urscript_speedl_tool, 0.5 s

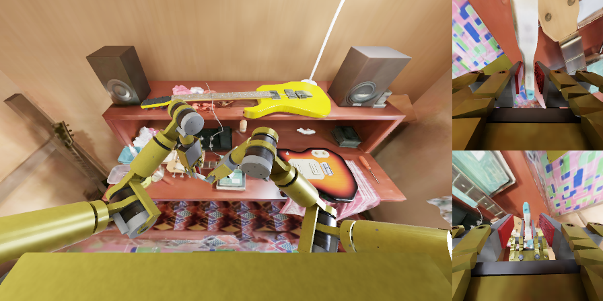R -62 557 355, -45 86 25, -50 -1 -86, 43. L -140 615 396, 1 100 -1, 51 0 86, 20. Base. Head 0 49. Camera 752, 0 75 66, 100 0 0

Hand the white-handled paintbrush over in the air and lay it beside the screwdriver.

speedl(in_tool([-0.015, 0.015, 0.002, 0.00, 0.00, 0.00]), a=5) # right
rq_move(116) # right
speedl(in_tool([0.007, 0.001, 0.001, 0.00, 0.01, 0.00]), a=5) # left
rq_move(210) # left
set_base([0.000, 0.000, 0.000])
set_head([0.00, 0.00])
